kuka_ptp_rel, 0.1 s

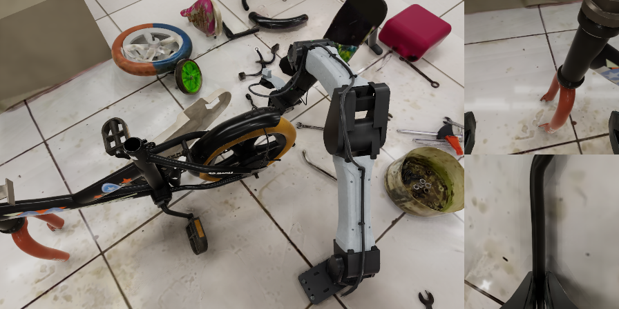R joints -19 145 124 -77 -31 -34, 459 -286 18, 5 52 -85, 23 -83 -50, 9. L joints 52 69 76 -52 41 34, 276 389 304, 84 0 -54, 0 -100 0, 98. Camera 112 17 702, 37 -19 -91, -45 -89 0

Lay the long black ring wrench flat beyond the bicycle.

R: PTP_REL {A1 0.19, A2 -0.08, A3 -0.16, A4 0.15, A5 0.09, A6 0.23}
R: GRIP(0.0)
